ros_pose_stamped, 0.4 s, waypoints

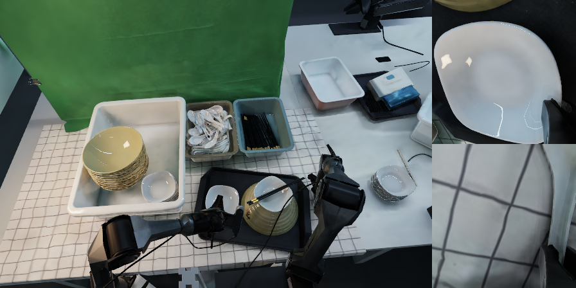R 251 -453 18, -15 -7 -99, -93 -33 16, 12. L 209 -51 49, 40 -7 -91, -86 33 -40, 5. Camera -129 -47 990, 57 -2 -82, -7 -100 -3
right_pose: {position: {x: 0.2511, y: -0.4528, z: 0.0179}, orientation: {x: 0.815, y: -0.574, z: -0.038, w: 0.073}}
right_gripper: {position: 0.0115}
left_pose: {position: {x: 0.2088, y: -0.0515, z: 0.0489}, orientation: {x: -0.561, y: 0.801, z: -0.148, w: 0.146}}
left_gripper: {position: 0.0048}

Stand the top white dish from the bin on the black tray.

right_pose: {position: {x: 0.2509, y: -0.4526, z: 0.0181}, orientation: {x: 0.814, y: -0.574, z: -0.038, w: 0.072}}
right_gripper: {position: 0.0000}
left_pose: {position: {x: 0.2084, y: -0.0502, z: 0.0377}, orientation: {x: -0.564, y: 0.802, z: -0.134, w: 0.142}}
left_gripper: {position: 0.0265}
